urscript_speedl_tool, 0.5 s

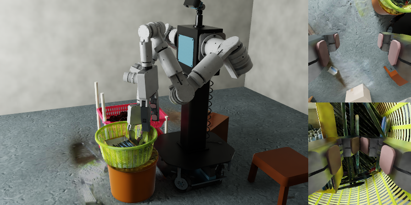R -115 940 1758, -9 99 -5, 86 11 50, 16. L -14 600 1335, 5 100 1, 40 -3 92, 102. Camera 1273, 0 34 94, 100 0 0

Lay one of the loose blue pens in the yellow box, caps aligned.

speedl(in_tool([-0.045, 0.020, -0.004, -0.11, 0.00, 0.01]), a=5) # right
rq_move(216) # right
speedl(in_tool([0.000, 0.000, 0.000, 0.00, 0.00, 0.00]), a=5) # left
rq_move(0) # left
